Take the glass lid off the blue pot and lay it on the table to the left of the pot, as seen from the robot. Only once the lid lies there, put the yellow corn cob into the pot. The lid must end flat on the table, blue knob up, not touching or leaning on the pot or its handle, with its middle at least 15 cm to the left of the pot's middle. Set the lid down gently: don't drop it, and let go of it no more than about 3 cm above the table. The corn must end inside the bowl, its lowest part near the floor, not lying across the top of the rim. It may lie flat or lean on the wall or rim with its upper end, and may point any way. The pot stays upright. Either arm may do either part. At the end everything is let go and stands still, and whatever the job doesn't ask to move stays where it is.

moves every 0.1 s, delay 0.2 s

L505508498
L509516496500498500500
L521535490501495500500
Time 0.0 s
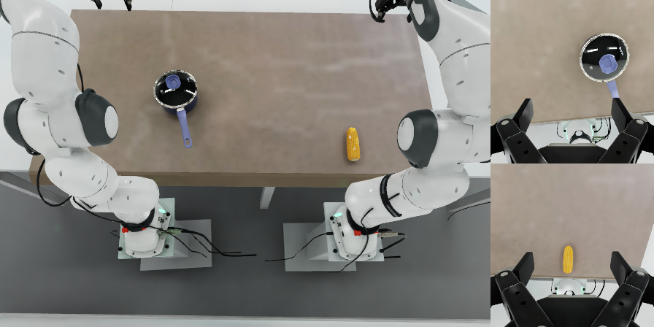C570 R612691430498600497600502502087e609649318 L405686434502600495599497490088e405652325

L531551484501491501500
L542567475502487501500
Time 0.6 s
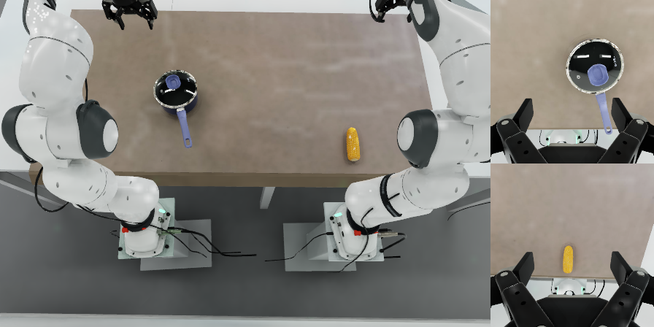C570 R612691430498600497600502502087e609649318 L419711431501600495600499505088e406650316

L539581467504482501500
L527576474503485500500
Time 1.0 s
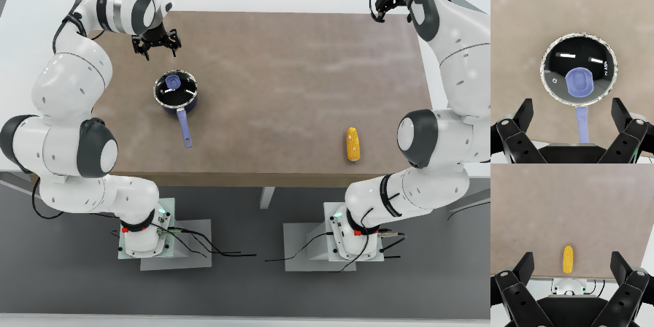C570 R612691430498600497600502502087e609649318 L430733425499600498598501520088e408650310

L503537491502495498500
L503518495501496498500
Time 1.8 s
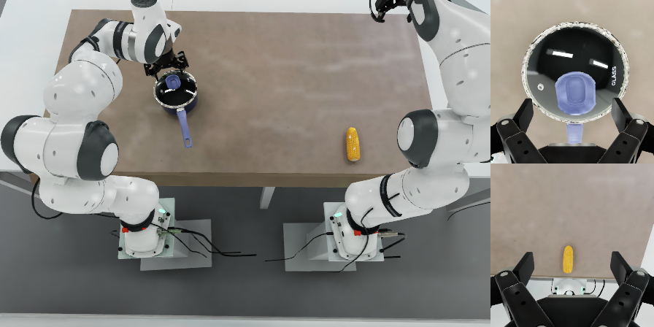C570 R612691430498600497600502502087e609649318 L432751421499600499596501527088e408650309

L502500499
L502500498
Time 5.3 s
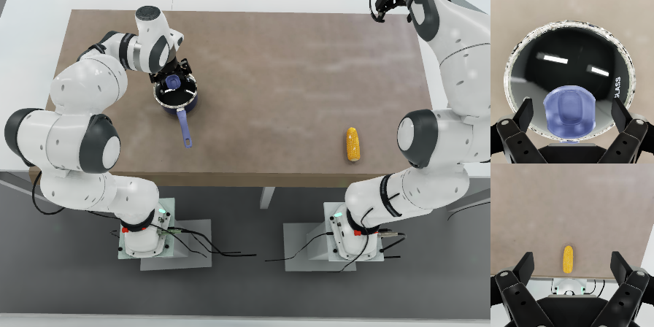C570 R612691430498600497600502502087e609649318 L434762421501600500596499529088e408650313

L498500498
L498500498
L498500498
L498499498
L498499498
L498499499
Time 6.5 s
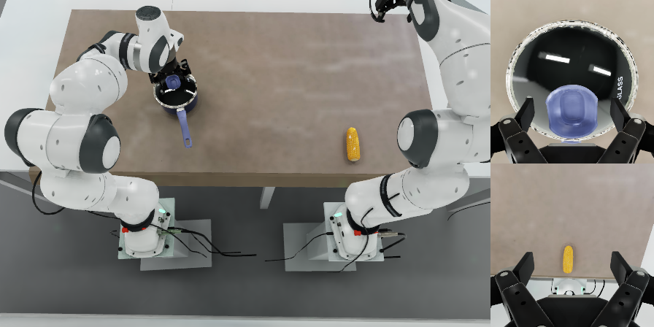C570 R612691430498600497600502502087e609649318 L433762421500600500596500529077e408650313

L500498500500500500460
L500498500501500500460
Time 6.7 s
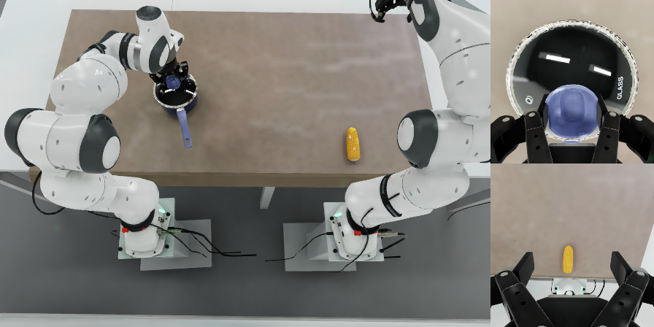C570 R612691430498600497600502502087e609649318 L433762421500600499596500529053e408650313

L500490500501500500460
L500482500
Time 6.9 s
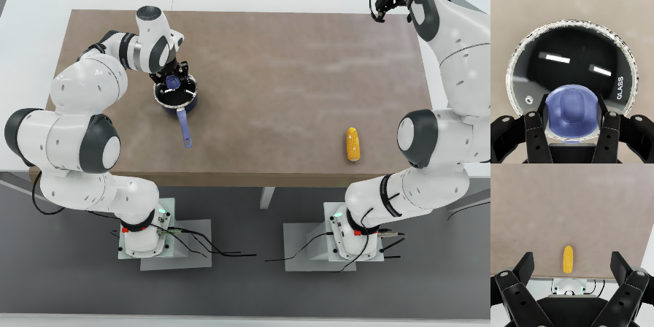C570 R612691430498600497600502502087e609649318 L433762421500600499596500529053e408650313

L495467500
L489455500
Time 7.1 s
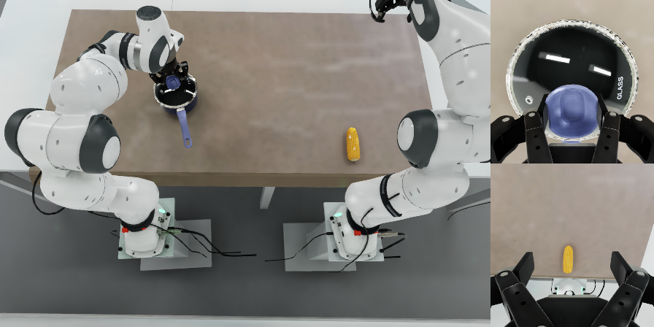C570 R612691430498600497600502502087e609649318 L433762420500600499596500529053e408650313

L469458499
L450466498
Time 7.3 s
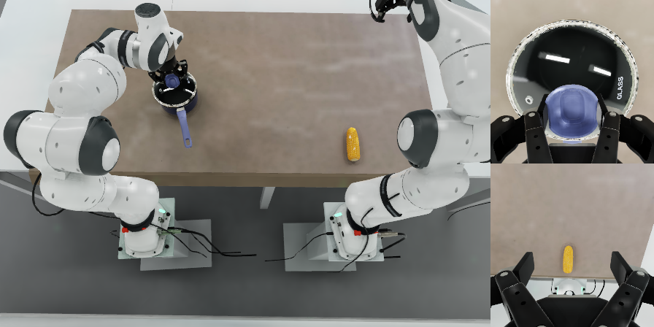C570 R612691430498600497600502502087e609649318 L432758420500600499596501529053e408650311

L430478496
L418486495
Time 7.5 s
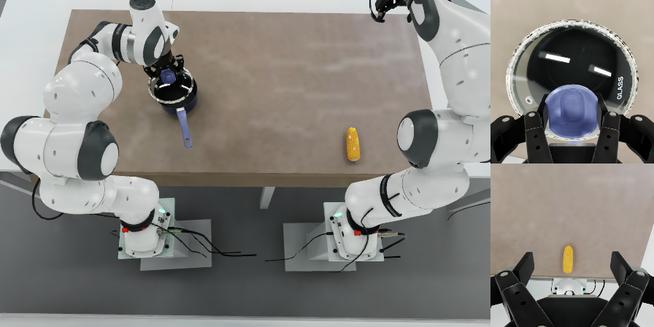C570 R612691430498600497600502502087e609649318 L427750420499600499595501531053e408650307

L414493493
L415497491500503499490
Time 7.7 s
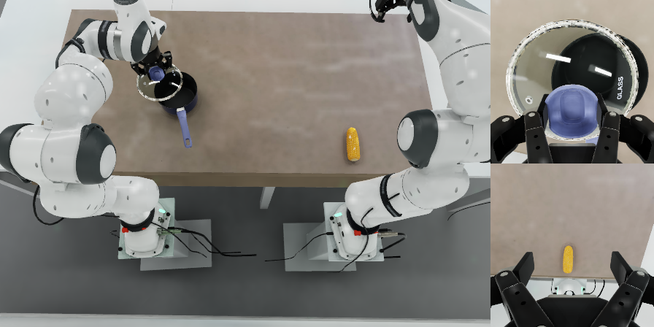C570 R612691430498600497600502502087e609649318 L418748420499600500595501531053e407649305

L423511491500503499490
L430524492501503499490
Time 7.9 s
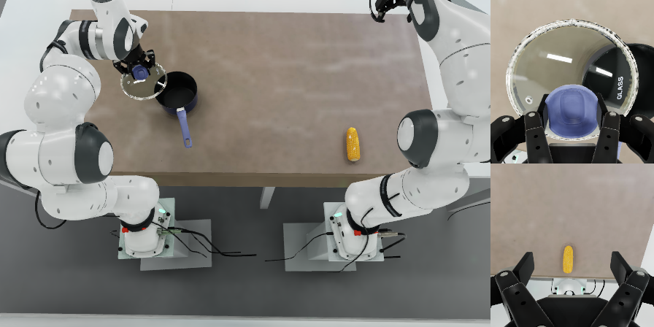C570 R612691430498600497600502502087e609649318 L400746419499600499595501531053e405649304

L449548495501503499490
L464568500502503499490
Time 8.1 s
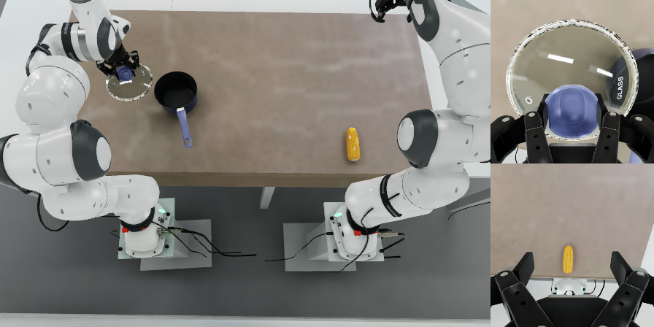C570 R612691430498600497600502502087e609649318 L391747418499600499595501532053e404649304

L482577503501503499490
L493577505501504500490
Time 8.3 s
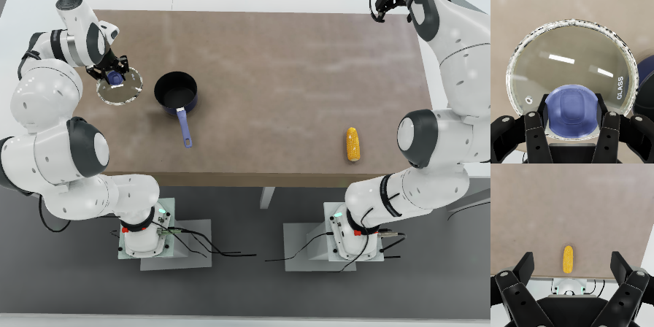C570 R612691430498600497600502502087e609649318 L382753416500600499595501532053e403650305

L498562506501503500490
L499548506501503499490
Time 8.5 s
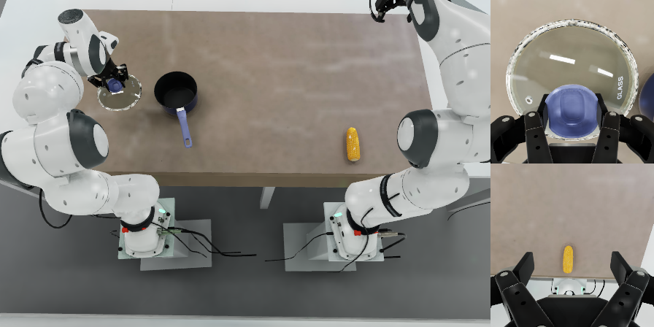C570 R612691430498600497600502502087e609649318 L379764416500600499595501532053e402650309

L499533506502503499490
L499523506502503499490
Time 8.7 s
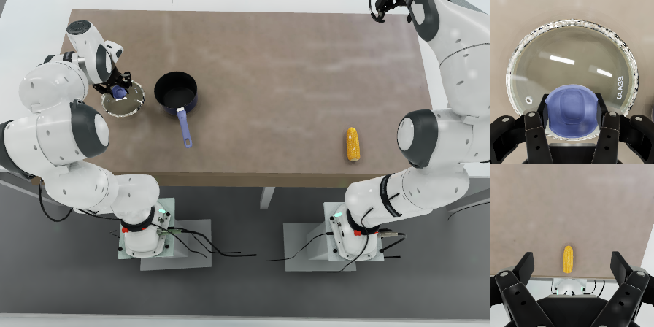C570 R612691430498600497600502502087e609649318 L379776416499600498595501531053e402650316

L500513506503502499490
L500508505503502499490
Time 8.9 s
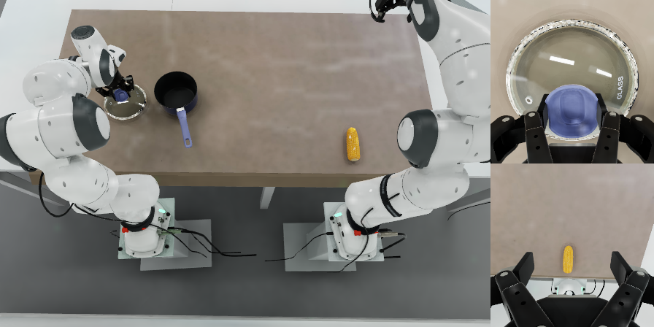C570 R612691430498600497600502502087e609649318 L379780416499600498595502530053e401651319

L500504505503502499490
L500503504502502499490
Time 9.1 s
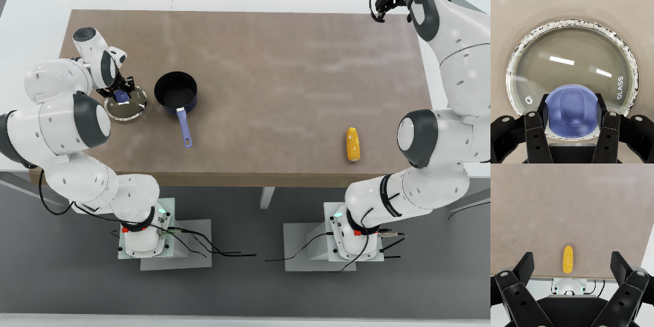C570 R612691430498600497600502502087e609649318 L379781416499600498595502530053e401651320

L501503504502502499490
L501503504502502499490
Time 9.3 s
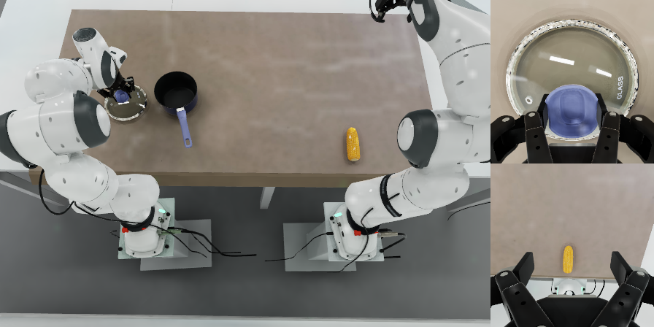C570 R612691430498600497600502502087e609649318 L379781416499600498595502530053e401651320

L501504503
L501504502
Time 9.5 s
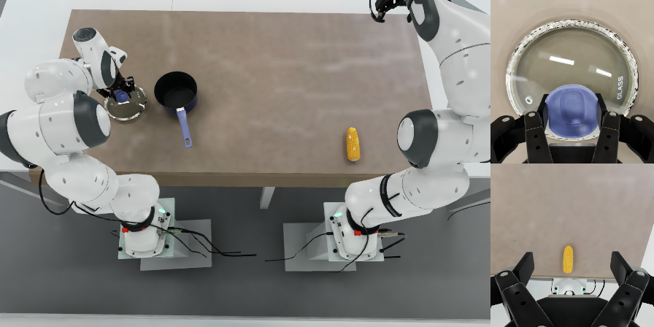C570 R612691430498600497600502502087e609649318 L379781417499600498595502530053e401651320

L502503501
L502502501
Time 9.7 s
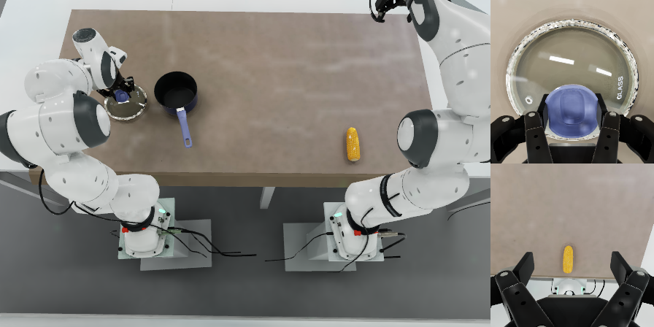C570 R612691430498600497600502502087e609649318 L379781417499600499596501529053e401651320

L502500501
hold
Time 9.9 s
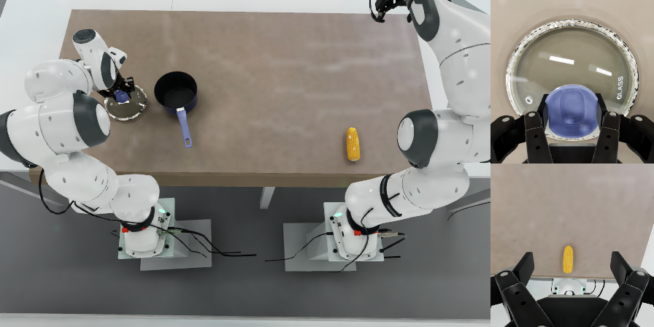C570 R612691430498600497600502502087e609649318 L379782417499600499596501529053e401651320

hold
hold
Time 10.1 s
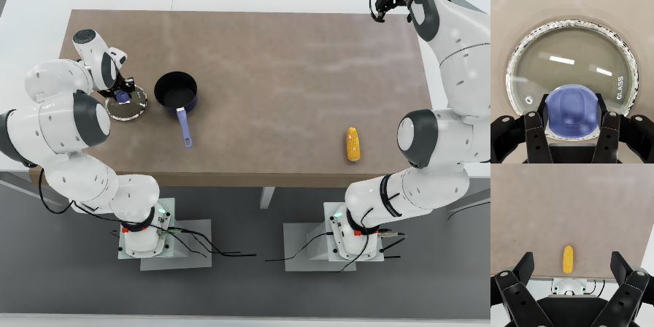C570 R612691430498600497600502502087e609649318 L379782417500600500596500529053e401651320

R500507495 L500499501500500500534
R499515490 L500498501500500500534
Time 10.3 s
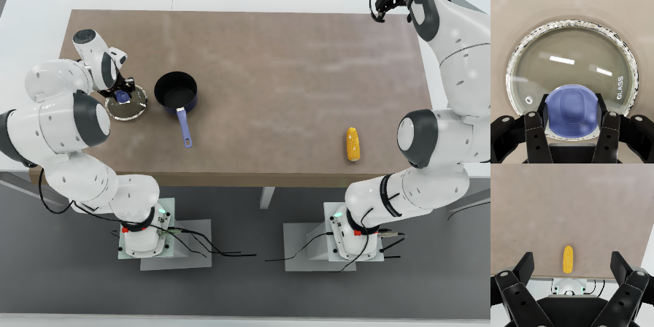C570 R612691430498600497600502502087e609649318 L379782417500600500596500529053e401651320

R498534476498500500500 L500489501500500500534
R497549463497501500500 L500480500500500500525
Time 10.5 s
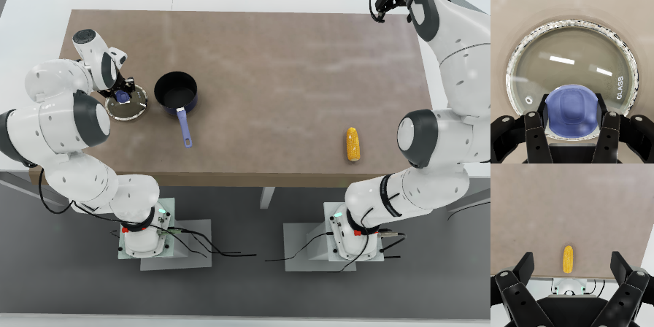C570 R612692430498600496600502502087e609649317 L379782417500600500596500529058e401651320

R495563449496501500500 L501457498500500499513
R494571439495501499500 L501436495
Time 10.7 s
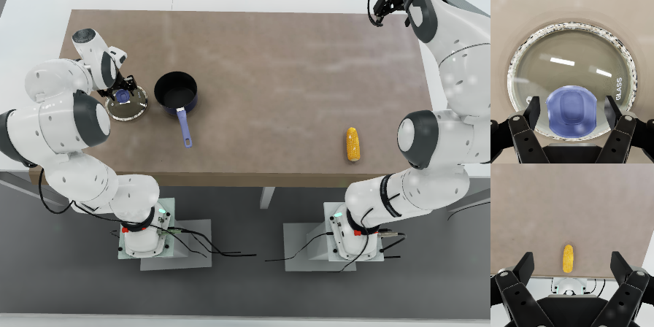C570 R612696429498600494600502502087e609649316 L379781418500600500596500529081e401651320

R493575434495502499500 L496416493
R493577432494503498500 L490405492
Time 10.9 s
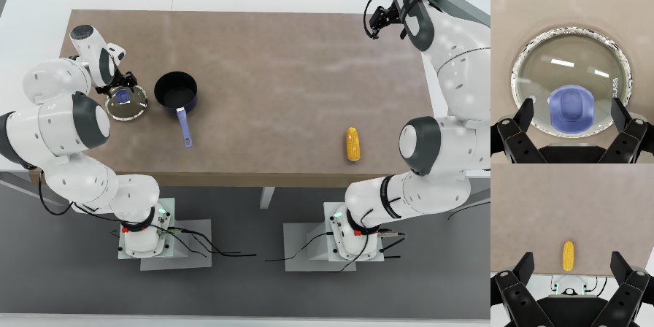C570 R612706423498600490600502502087e609648312 L379776419500600501596500529087e401651318

R494577433494503498500 L480412490
R494577434494503498500 L472425489
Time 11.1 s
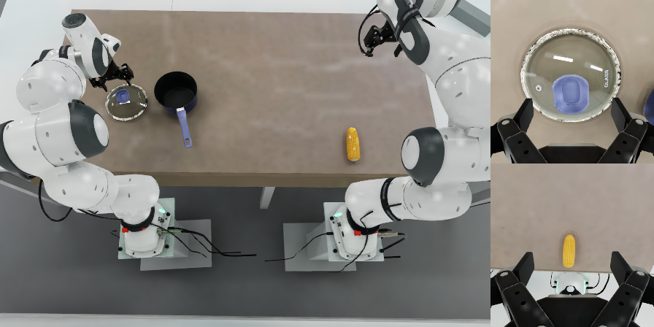C570 R610720412498599484600503501087e609648304 L378760419501600501596499529087e402650310

R495576436494502498500 L471449490
R495576437495502498500 L474467491497499502500
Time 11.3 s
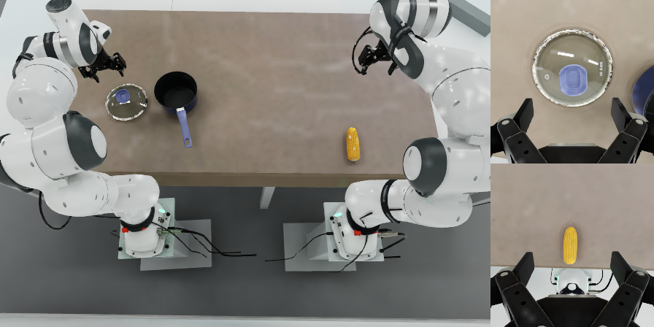C570 R610729406498598481600503501087e609648301 L377749419502600502596498528087e402650305

R495575438495502498500 L482485493496499503500
R494574439496503498500 L488495493496500503500
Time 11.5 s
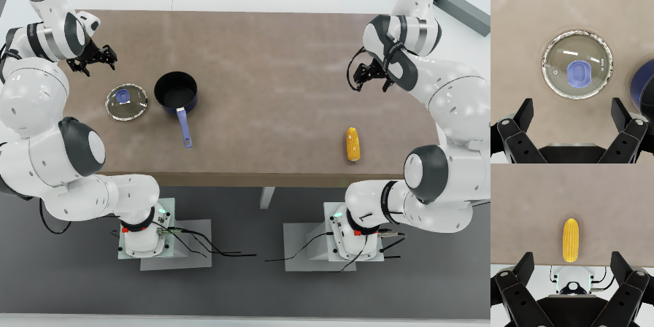C570 R609741397498597476600502500087e609648297 L373740418503600503596497528087e402650302

R495567447497502498500 L492500494496500503500
R495561455499502498500 L492502493496500503500
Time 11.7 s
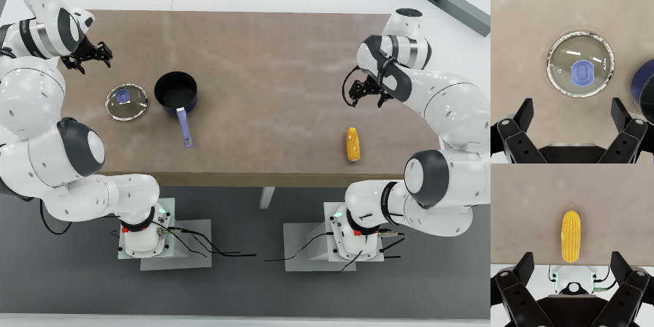C570 R608753388498596471600502499087e609648295 L371737418503600503596496529087e402650302

R496545469 L492502494496499503500
R496533479 L492502494496499503500
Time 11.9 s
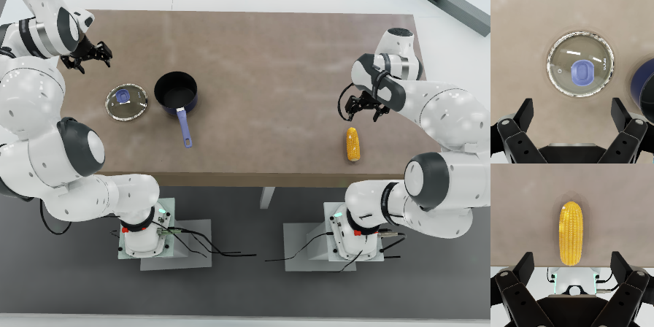C570 R608764381498595468600501499087e609648294 L371737418503600503596496528087e402650302

R496517489 L492502495497499503500
R497507495 L493501498498499503500
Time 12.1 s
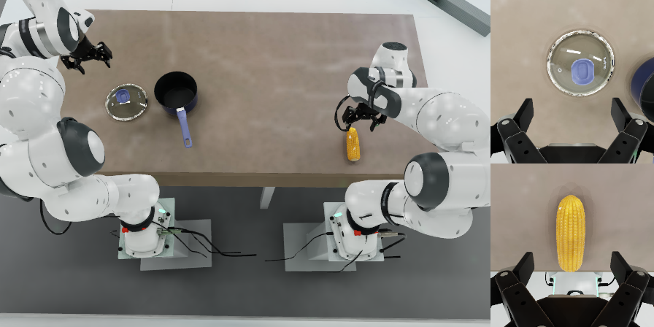C570 R608772376498595468600501498087e609648294 L371737418503600502596497528087e402650302

R497501498 L496501500
R497499499
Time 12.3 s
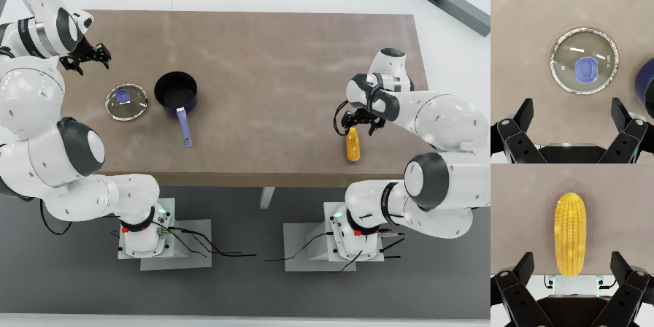C570 R608775374498595468600501498087e609648294 L370738417502600501596498528087e402650302

R497499499
R497499499
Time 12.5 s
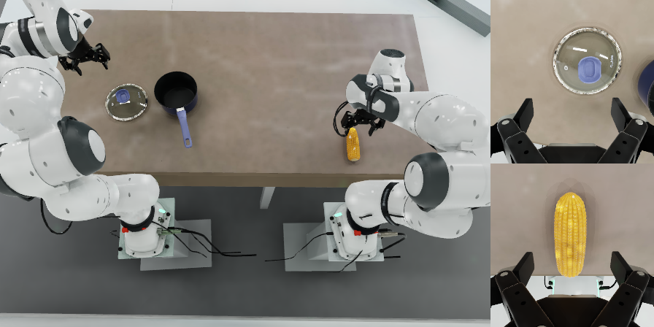C570 R608775374498595468600501498087e609648294 L369738417500600500596500528087e402650303

R497499498
R498499497
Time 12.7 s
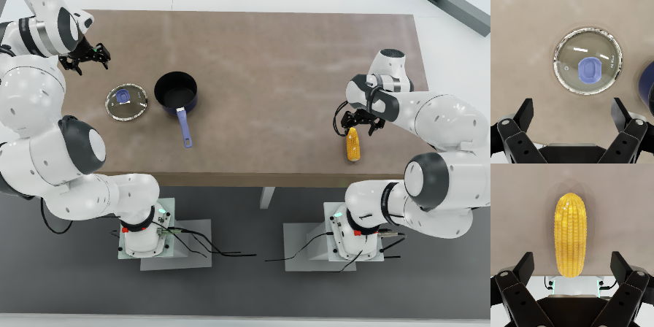C570 R608775374499595468600501498087e609648294 L369738417500600500596500528087e402650303

R499499497
R500499498
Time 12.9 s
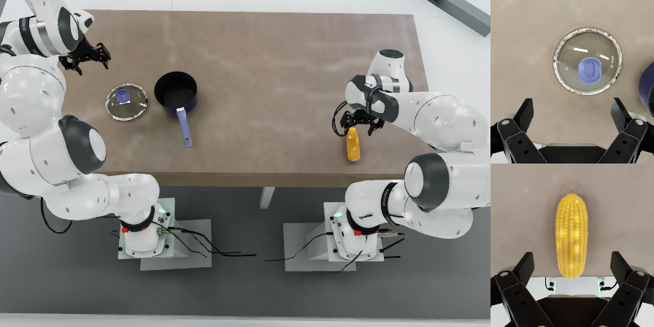C570 R607775374499595469600500497087e609648294 L369738417500600500596500529087e402650303

hold
hold
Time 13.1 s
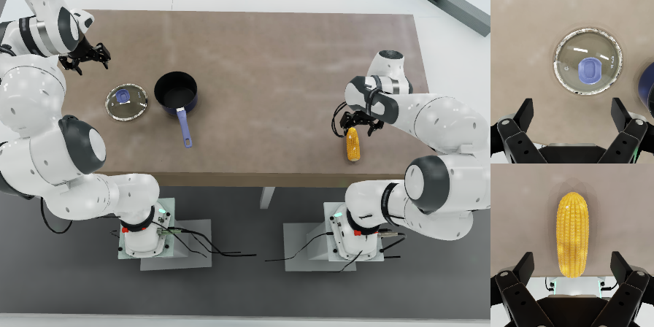C570 R607775374499595469600500497087e609648293 L369738417500600500596500529087e402650303

hold
hold
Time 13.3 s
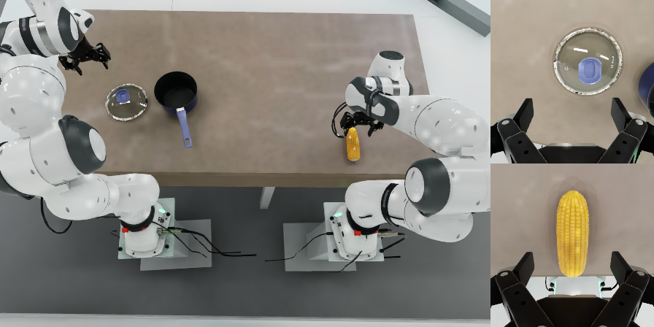C570 R607775374499595470600500497087e609648292 L369738417500600500596500529087e402650303

hold
R500510498
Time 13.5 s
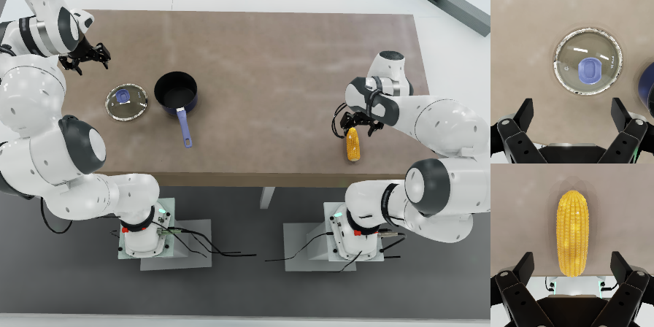C570 R607775374499595470600500497087e609649291 L369738417500600500596500529087e402650303

R500519495
R500530491
R500537489
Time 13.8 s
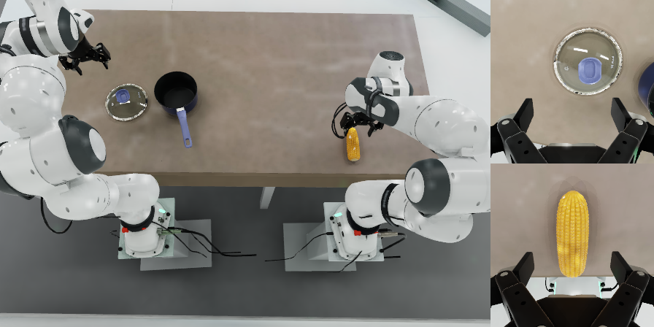C570 R607776373499596471600500497087e609649291 L369738417500600500596500529087e402650303

R500535490
R500530493497500500500
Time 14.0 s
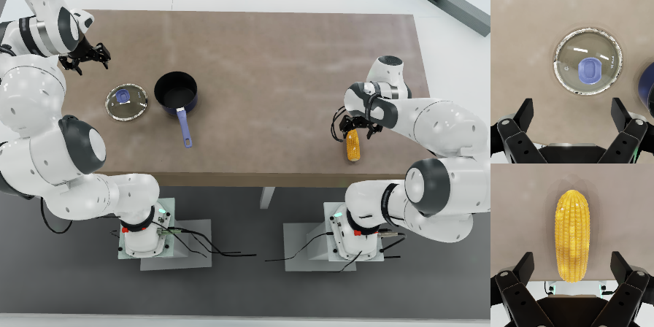C570 R607779372499596471600500497087e609648292 L369738417500600500596500529087e402650303

R500520497497500500500
R499512500
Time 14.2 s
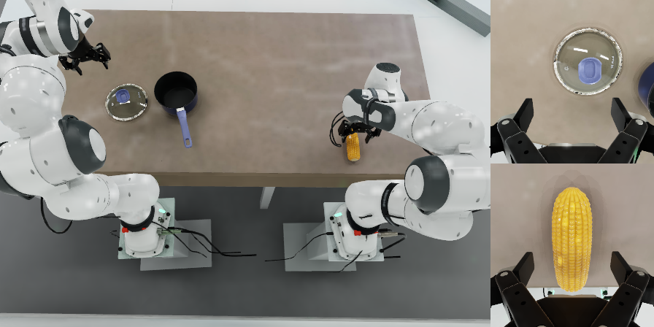C570 R607784370499596472600500497087e609648293 L369738417500600500596500529087e402650303

R499507502
R499504502
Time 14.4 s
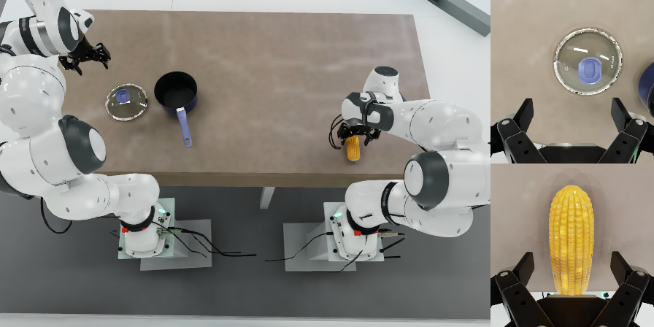C570 R607787369499596471600500497087e609648295 L369738417500600500596500529087e402650303

R499504503
R499504503
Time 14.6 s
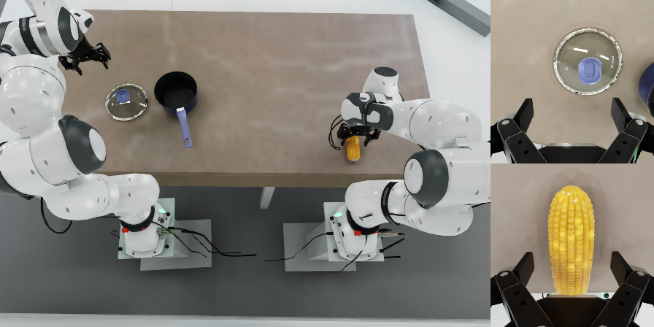C570 R607787369499596471600500497087e609648296 L369738417500600500596500529087e402650303

R499503503
R499503503
R499501503
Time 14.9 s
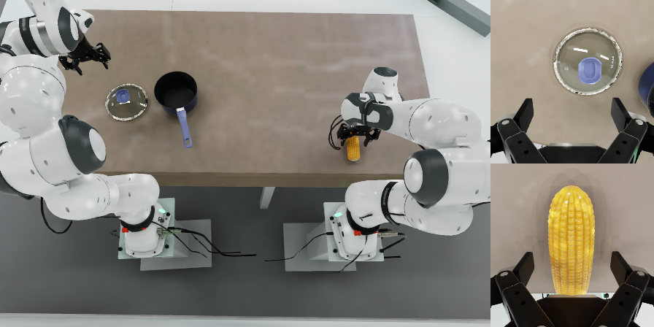C570 R607788369499596470600500497087e609648297 L369738417500600500596500529087e402650303

R499500504
R500499503
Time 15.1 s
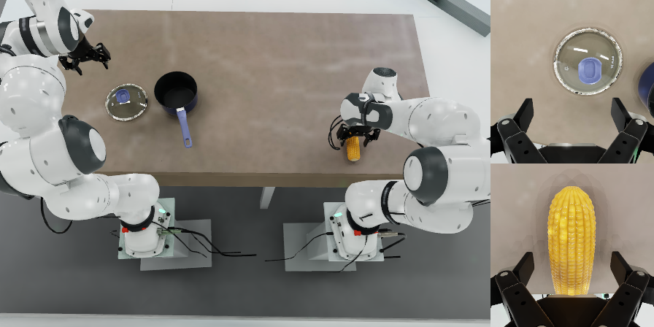C570 R607788369499595470600500497087e609648298 L369738417500600500596500529087e402650303

R500498501
hold
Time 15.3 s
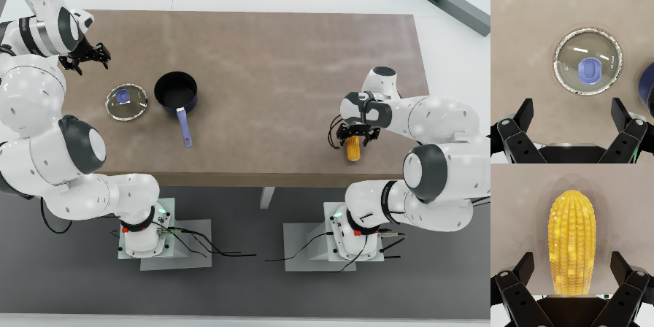C570 R607788370499595469600500497087e609648299 L369738417500600500596500529087e402650303

R500498498
R500498498
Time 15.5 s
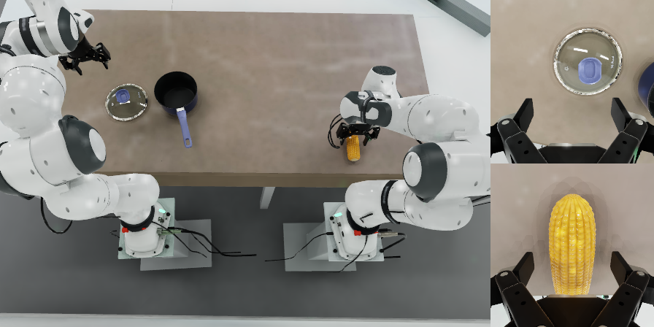C570 R607788370499595469600500497087e609648300 L369738417500600500596500529087e402650303

R500498498
R500498498
R500498498
R500498498
R500498499
hold
